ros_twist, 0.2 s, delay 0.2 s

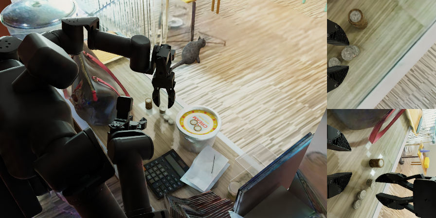R 355 76 68, 67 55 -50, 64 -77 0, 39. L 507 100 55, 1 0 -100, 65 -76 1, 37. Camera -88 -688 936, 44 59 -68, 79 -61 -1

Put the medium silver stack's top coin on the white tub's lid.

right_twist: {linear: {x: 0.000, y: 0.000, z: 0.000}, angular: {x: 0.00, y: 0.00, z: 0.00}}
right_gripper: {position: 0.040}
left_twist: {linear: {x: 0.000, y: 0.003, z: -0.007}, angular: {x: 0.00, y: 0.00, z: 0.00}}
left_gripper: {position: 0.036}
